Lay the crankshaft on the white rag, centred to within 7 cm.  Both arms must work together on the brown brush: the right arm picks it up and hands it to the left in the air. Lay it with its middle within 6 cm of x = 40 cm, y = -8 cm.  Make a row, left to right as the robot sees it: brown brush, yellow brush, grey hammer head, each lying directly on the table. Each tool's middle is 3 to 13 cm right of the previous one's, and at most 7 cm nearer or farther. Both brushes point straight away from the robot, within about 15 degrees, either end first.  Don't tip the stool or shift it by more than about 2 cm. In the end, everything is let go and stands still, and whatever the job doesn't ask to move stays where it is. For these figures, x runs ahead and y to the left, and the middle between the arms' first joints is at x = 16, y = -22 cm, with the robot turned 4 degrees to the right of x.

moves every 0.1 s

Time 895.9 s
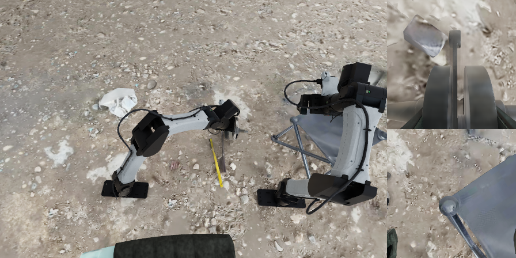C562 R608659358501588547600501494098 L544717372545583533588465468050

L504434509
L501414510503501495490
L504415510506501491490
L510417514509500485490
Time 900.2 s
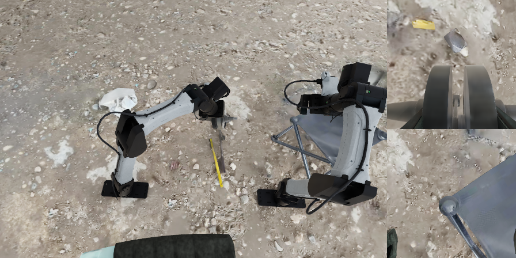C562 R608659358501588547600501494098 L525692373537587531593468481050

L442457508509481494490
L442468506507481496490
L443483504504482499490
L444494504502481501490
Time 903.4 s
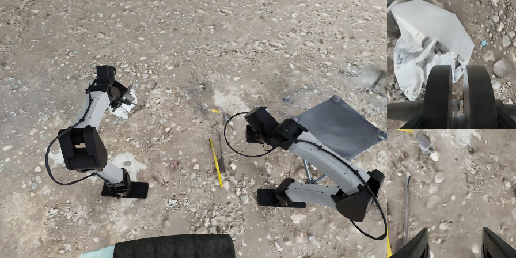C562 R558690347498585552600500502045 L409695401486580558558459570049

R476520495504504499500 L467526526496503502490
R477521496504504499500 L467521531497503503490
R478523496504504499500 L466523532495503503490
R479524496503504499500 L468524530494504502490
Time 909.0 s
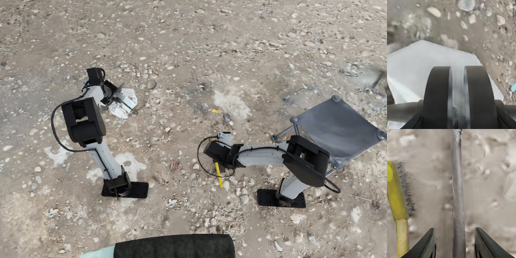C562 R532732345498582557600500503033 L390715420486580559561460568049

R503503504 L502513497497499499490
R504501504 L501513496497499499490
R503500504 L501513496497499499490
R503500504 L501512496497499499490
R504500504 L501512497
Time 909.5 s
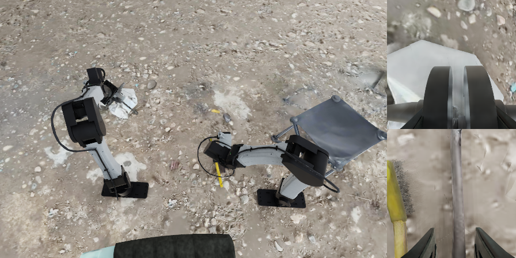C562 R532732345498582557600500503033 L390715420486580559561460568049

R503500503500500499467 L501512497497499499532
R502500502500500499467 L501511497497499499532
R501500500500499500487 L501510497498499499524
R500500500500499500487
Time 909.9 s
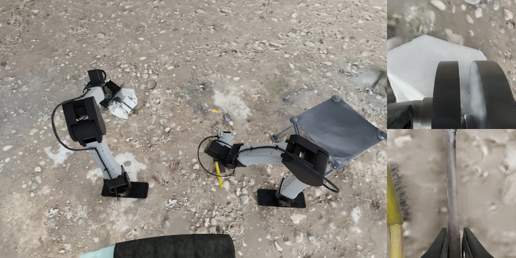C562 R533732346499583556600499503014 L390718419487581557561461569080

R501500500500500500487
hold
R502485500
R504470500
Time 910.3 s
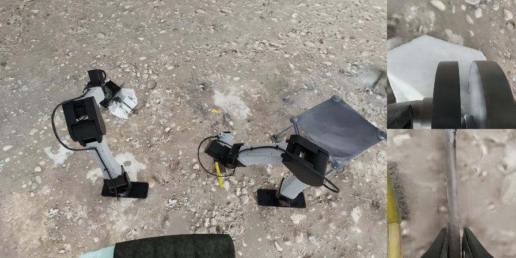C562 R535732345501583555600496503014 L390718419487581557561461569080

R502458502
R483440506503500506490 L507480490497505500500
R469427508504500509490 L513460481494509500500
R457438507504500509490 L517448478494513501500
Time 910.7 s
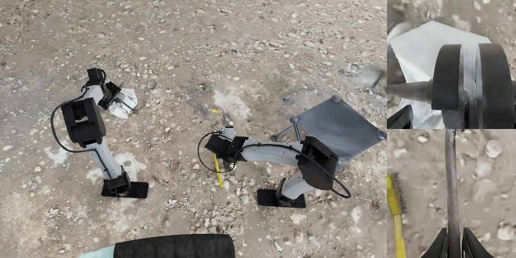C562 R535718345505584553600492503014 L392717412490587549562467571080

R450454505504501510490 L517439486499514503500
R448469501503501508490 L516433496504515504500
R449483500502502505490 L523438500506515503500
R449487500503503504490 L532444503506516503500
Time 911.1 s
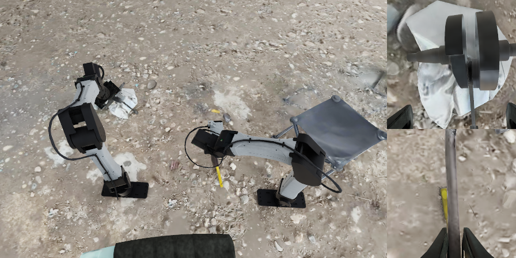C562 R522711346502584554600495504014 L395707405493591542568474568080

R448487500504503505490 L541451502505517503500
R448487500504503505490 L545459503504516502500
R448486500504503506490 L545464504505514502500
R447486500504503506490 L545468505505513502500
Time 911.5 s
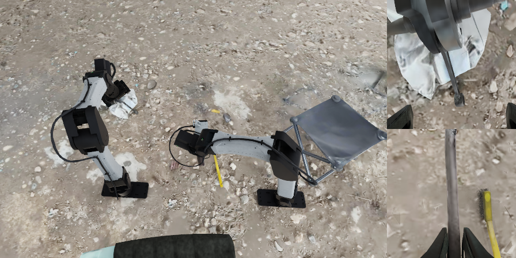C562 R507711347503584554600494504014 L409703402499593537578477559080

R454487499503503505490 L545470504505513502500
R459488499503503505490 L544470503504512503500
R463488499503503505490 L544469503505511503500
R473488499504502505490 L544469504505511503500
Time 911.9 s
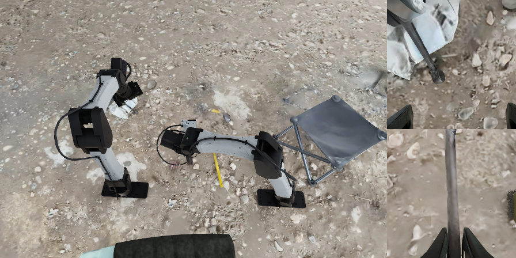C562 R495711347503584554600495502014 L426702400502595531587483546080

R482489499504502505490 L544471503504510502500
R489489499503502504490 L543473503504509502500
R490489499503502504490 L544477503503509502500
R491490499503501504490 L545481503502509502500
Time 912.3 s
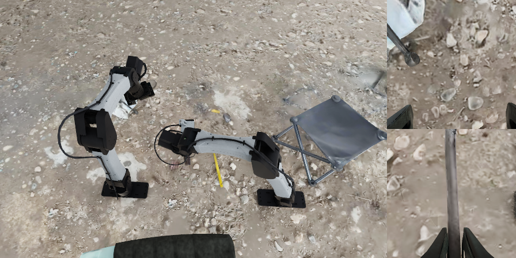C562 R493710347503584554600496502014 L438699397502596529592487537080

R491490499503501504490 L545485503501509502500
R492491499503501503490 L545487503501509502500
R494494499502501502490 L545488502500509502500
R498498499 L545487502501509501500
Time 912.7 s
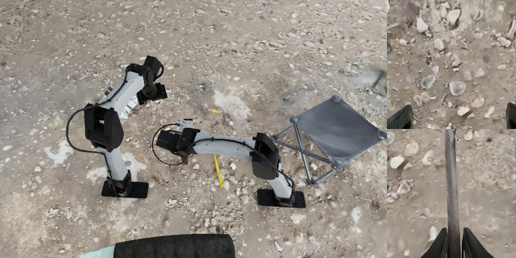C562 R491708347500583556600499501014 L455699395501597524597493525080

L546487503501509501500
L547487502501509502500
L547487502501509502500
L547489500501510502500
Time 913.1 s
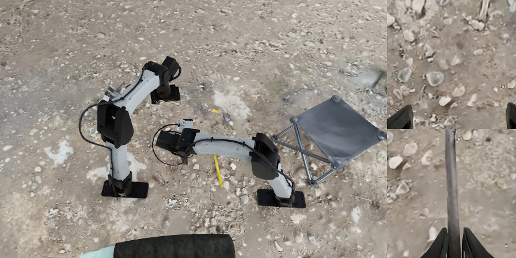C562 R491708347501582557600499500014 L469699393500598520599498513080

L546490498501510502500
L546491497501510502500
L541496489497507500482
L536500481494504499482
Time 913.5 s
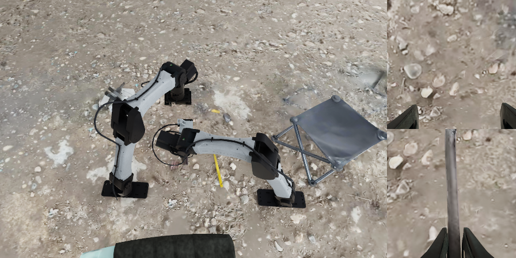C562 R491708347501582557600499500014 L482700388496599514600504502067

L532503476492502498492
L530505473491500495500
L527507472492499494500
L521507472492499494500
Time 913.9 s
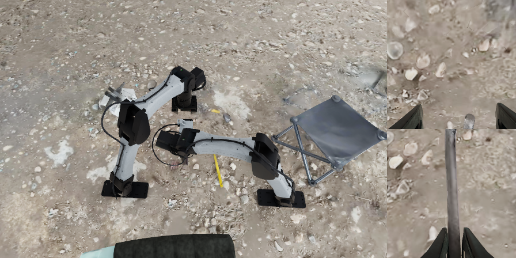C562 R491708347501582557600499500014 L488705379495600505600505500063

L516508473492499496500
L513501481495499495500
L512498485498499495500
L510497486499499495500
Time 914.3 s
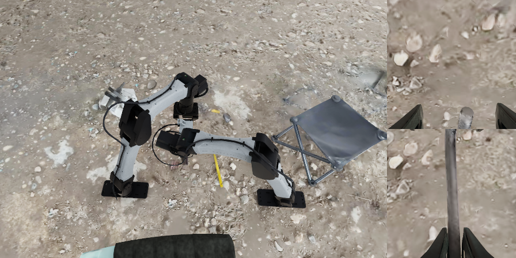C562 R491708347501582557600499500014 L489710373493600497600507500063

L510495487501499494500
L510490489502500493500
L510486491503500493500
L510484492504500493500
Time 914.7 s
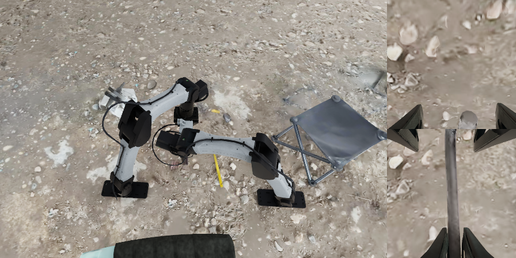C562 R491708347501582557600499500014 L489713370492600495600508501063

L511485491504500493500
L510486492503500494500
L509485495503500494500
L509484498503500493500
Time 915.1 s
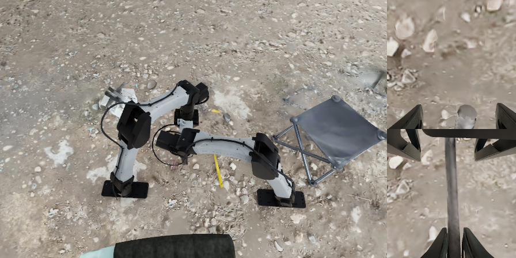C562 R491708347501582557600499500014 L489714368492600495600508500063

L509483499503500493500
L509481499503500493500
L509481499503500493500
L509481499504500493500
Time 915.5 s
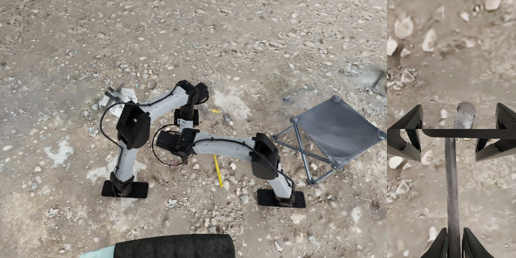C562 R491708347501582557600499500014 L489714367493600495600507501063

L508484500503500494500
L506491499502500497500
L504498499
L502500500
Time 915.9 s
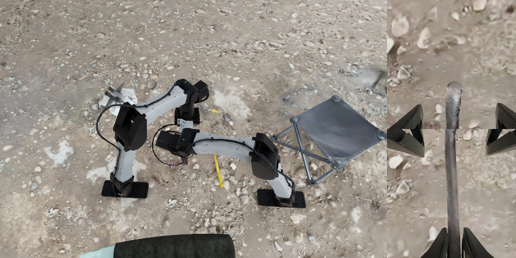C562 R491708347501582557600499500014 L491710367498600498600502501063

hold
L501500502
L501500502
L501500502
L501500502
L501500502
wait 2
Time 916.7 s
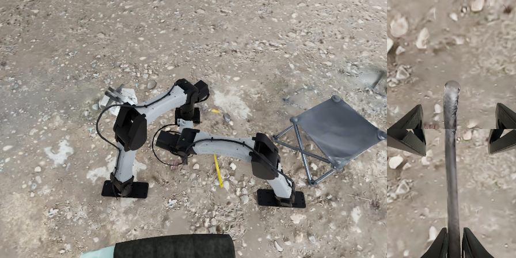C562 R491708347501582557600499500014 L492709367498600499600502501063

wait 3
L499502500
L499502500
L499502500
hold
L496502500499500500479
L493502500499500500479
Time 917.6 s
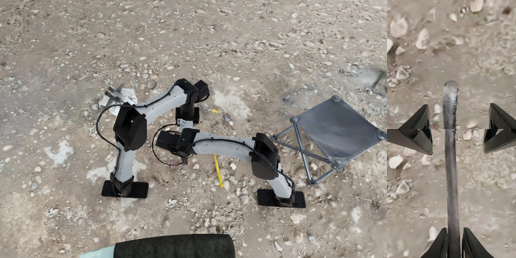C562 R491708347501582557600499500014 L492709367499600499600501501047

L492502500499500500491
L494502498499501500460
L494502497499500501460
L494502497499500500483
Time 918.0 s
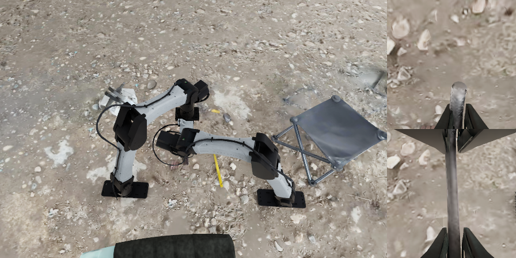C562 R491708347502583556600497500014 L491709368498600499600502501012

R498500500 L496501497499500500489
R498499500 L496501497499501500489
R499498500 L497500498499501499489
R499498501 L497499498
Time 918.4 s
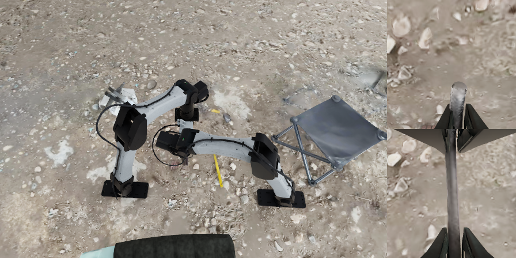C562 R491709347501583556600498500014 L491710367497600498600503501012

R500497502 L498498499
R501497502 L499497500
R501497502 L499497500
R501497502 L499497500
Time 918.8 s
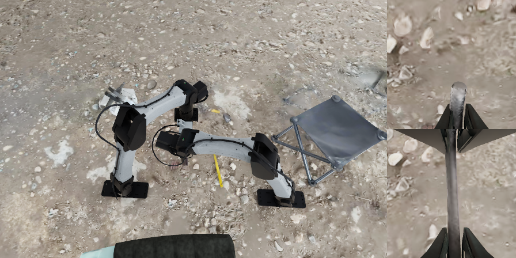C562 R490709347501583556600498501014 L490710367498600498600502501012

R502497502 L500498500
R502497502
R502498501
R501498501
R502498501
R501498501
R501498501
R501498500
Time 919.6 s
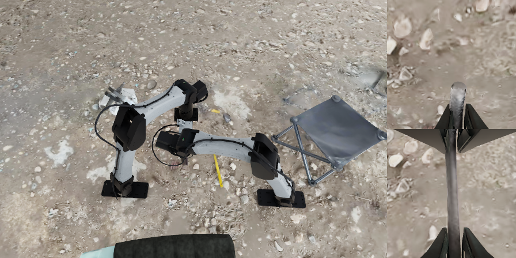C562 R490709347501583556600498501014 L490710367498600499600502501012

R501498500
R501498500
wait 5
R501499500500500500537
R501499500500500501537
R500499500500500501525
R500502499
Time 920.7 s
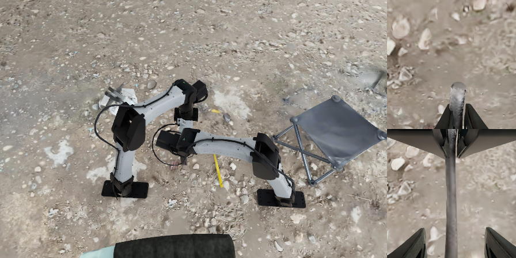C562 R491707347500582557600499501050 L490710367499600499600501498012

R500505499
R500506499
R501493490 L500509501
R502481481 L500517501
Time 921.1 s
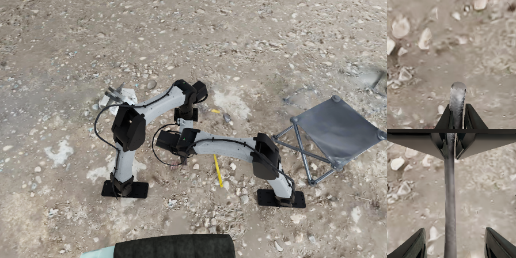C562 R492707346503582556600497501050 L490711367499600499600501499012

R500474479 L499520500
R505479482493497504500 L486517505
R519492486485494504500 L473513510
R520500489486495502500 L476507510
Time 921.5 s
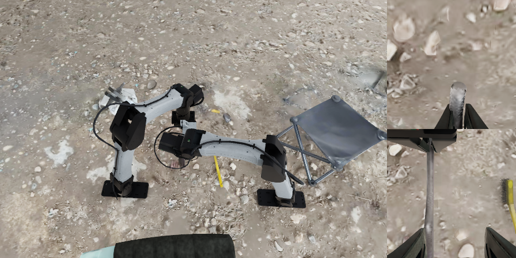C562 R496701340500586551600498503050 L485717368498600497600502502012

R525510489482493499500 L474504512
R529519486478490497500 L472505514
R523517487481491497500 L477505510
R523514486480490498500 L474507512
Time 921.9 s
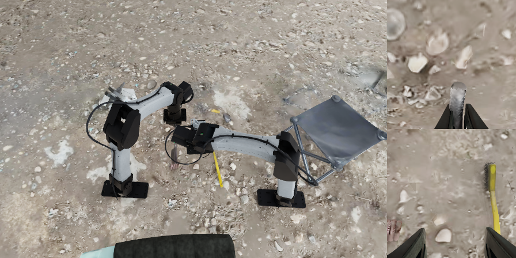C562 R505704338499593537600498508050 L477719372499600497600501503012

R526516483477488498500 L471508513
R533519483478489497500 L471513512
R531518484483491498500 L475516510
R525516483487492499500 L483516506500503501490
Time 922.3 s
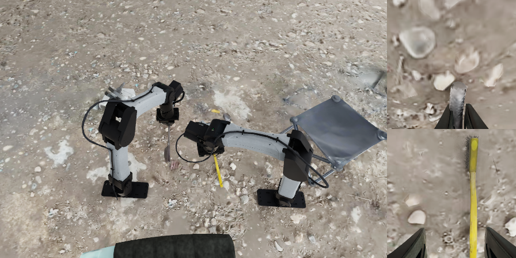C562 R516709335500598520599497515050 L468723375499600498600501503012

R517513486490494500500 L488513504500503501490
R514511489492495501500 L493514504
R511510492494497501500 L495516503
R510509493495497500500 L496516502
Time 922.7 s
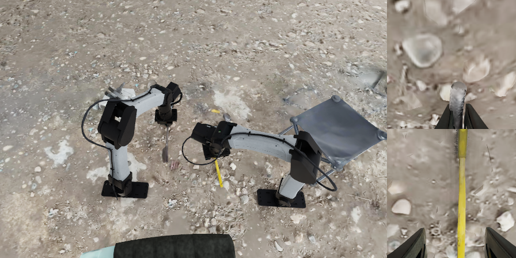C562 R521711332499599516598498519050 L467726376500600499600500501012

R508508494496498500500 L496516501
R508508494496498500500 L496516501
R507507494497498501500 L496517500
R507507495497499501500 L496518500
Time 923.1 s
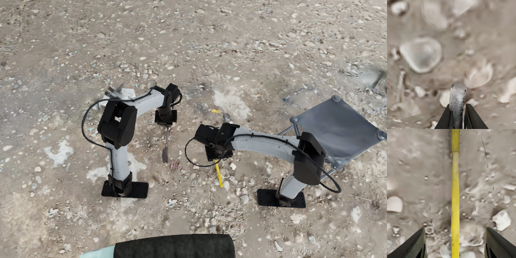C562 R524713331499599515598498519050 L467728376501600500600499501012

R507507495497499500500 L496519500
R505506496496499500500 L496518500497500502490
R502505496496499500500 L496516499497500502490
R501504497497499501500 L496515499497501502490
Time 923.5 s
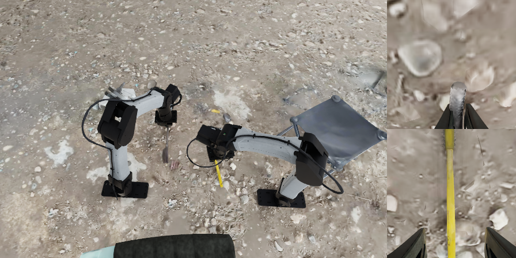C562 R525713331499599515598498519050 L466729377501600501600499501012

R500504497497498501500 L496515499497501502490
R500503496497498500500 L496514500497501502490
R500503497497499500500 L497514500497500502490
R500503497497499500500 L497511499497500502490
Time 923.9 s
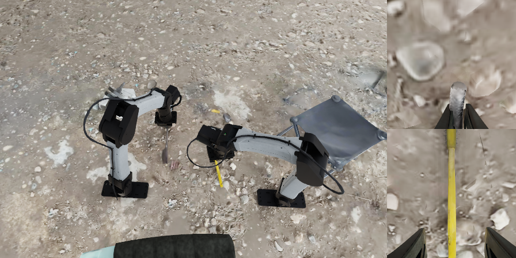C562 R525714330498599514598499520050 L466732376500600498600500501012

R501503498 L499506500
R501503498 L499502501
R501502499
hold
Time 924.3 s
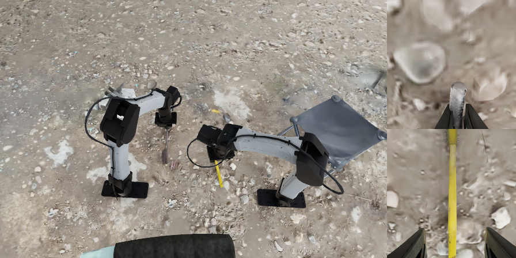C562 R525714330498599513598500520050 L465733376499600497600501501012

hold
hold
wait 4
R500516500 L501499501501500500534
R499531500 L500499501501500500534
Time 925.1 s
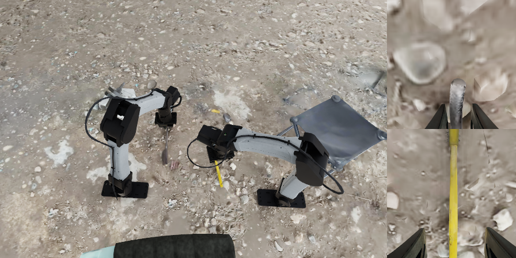C562 R525716330497599513598501520050 L465733376499600497600501501033

R500542499500501499500 L500499501501500500522
R502541499499501497500
R502535498499501497500
R500524499 L500484500502500501500
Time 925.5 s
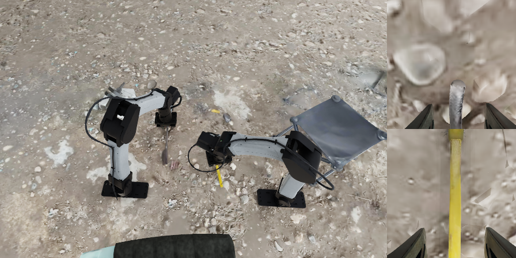C562 R525728330498599512598500520050 L465733376499600498600501501044

R500515499 L500469500503500501500
R499510499 L501455502505500500500
R499507499 L498445504510500498500
R500506499 L493443503512500497500
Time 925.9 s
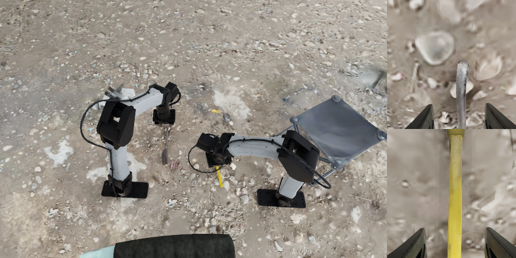C562 R525731330498599512598499520050 L464723376498600500600502501044

R500505499 L488446499510500498500
R499505500 L478457494509500499500
R499504500 L470465491508500499500
R500503499 L464472485507501500500
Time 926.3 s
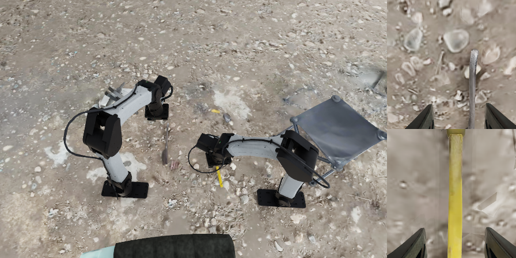C562 R525731330498599512598499520050 L459711375500600508600500502044

L461479480505502501500
L460484478504503502500
L460486477504503501500
R500501501500501500460 L460486477504503501500
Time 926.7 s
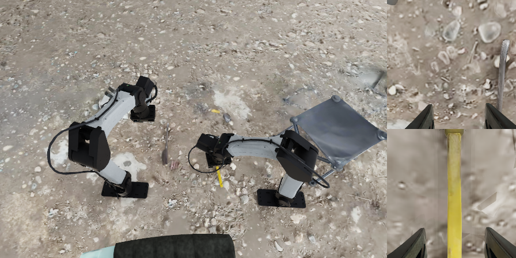C562 R525732330499599512598499519039 L443705370500599515600500504044

R500500501500500500460 L461487477504503501500
R500500500500500500472 L462487477503504501500
R500500500500500500489 L465489478503504501500
R500500500500500500491 L471490480503505500500
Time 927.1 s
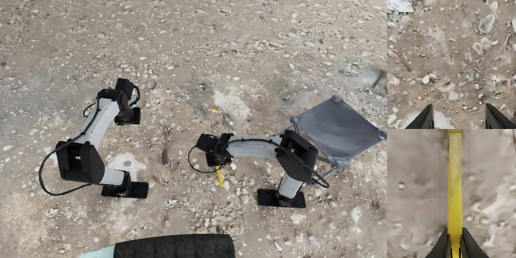C562 R525732330499599512598499519010 L429700366497598520600502505044

R500500500500500500491 L478492482502505499500
R500500500500500500491 L483494483501505499500
L488497485500505498500
L494498487500504498500
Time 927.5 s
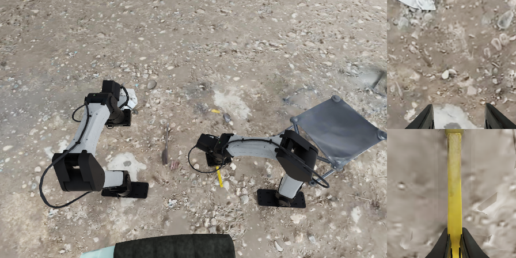C562 R525732330499599512598499519010 L422698363496597523600503504044

L496498489500504498500
L498498489500503498500
L497499489500503498500
L497499489500503497500
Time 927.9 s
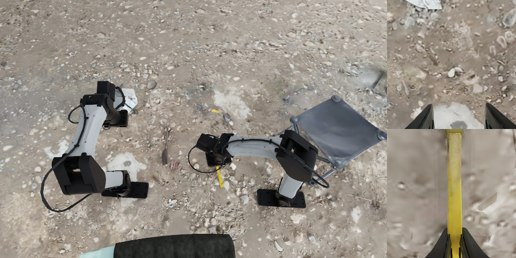C562 R525732330499599512598499519010 L418697362496597524600503503044

L497499489500502497500
L498499490500502497500
L502499491500502498500
L504500492500502498500
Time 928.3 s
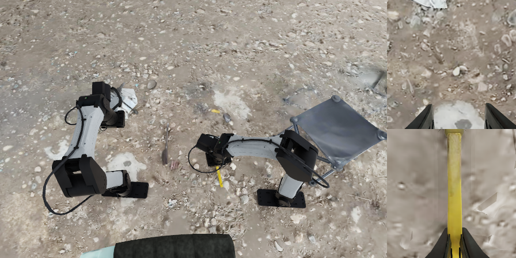C562 R525732330499599512598499519010 L416696361497597525600503503044

L505501492499502497500
L505501493499502497500
L505501493499502497500
L505501494
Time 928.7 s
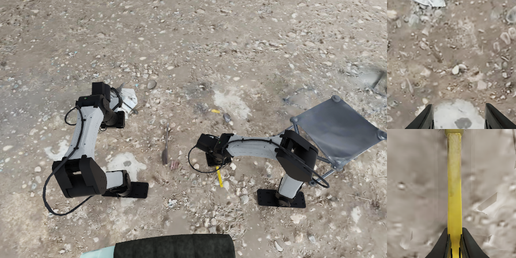C562 R525732330499599512598499519010 L416697360498597524600502501044

L504501495
L503500497
L502500498
hold
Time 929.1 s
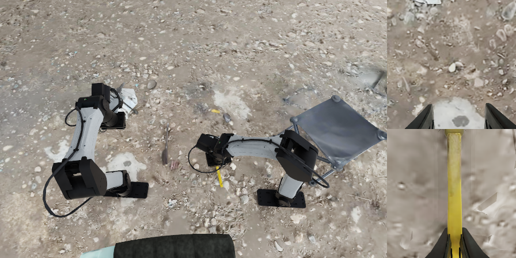C562 R525732330499599512598499519010 L417697359500597524600500500044

hold
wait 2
R499477501
R498455502
R480444515502502503491
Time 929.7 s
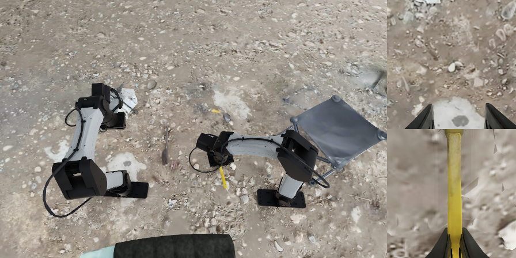C562 R528727328506599508598493519010 L417697359500597524600500500044

R458439529505503509491
R453457535505505508491
R460482534502506504491
R466498531501506500491
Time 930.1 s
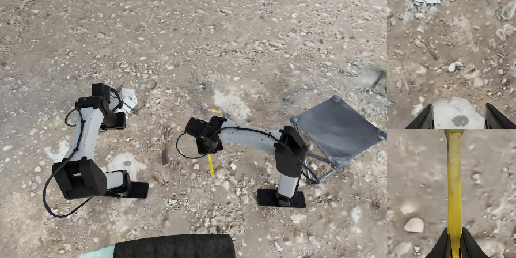C562 R514716338500599512599498515010 L417697359500597524600500500044

R466498531501506501491
R463493532502507502491
R463492533502507503491
R464497533502507503491
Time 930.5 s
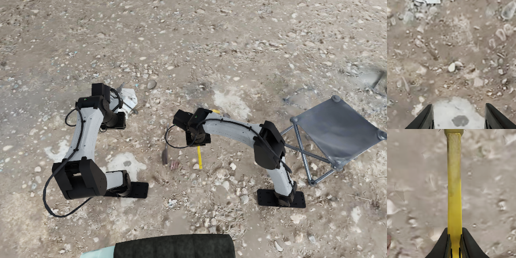C562 R504717347501599511599497510010 L417697359500597524600500500044

R465501533502507502491
R467503532501507502491
R474511526502506502491
R482515519502504502491
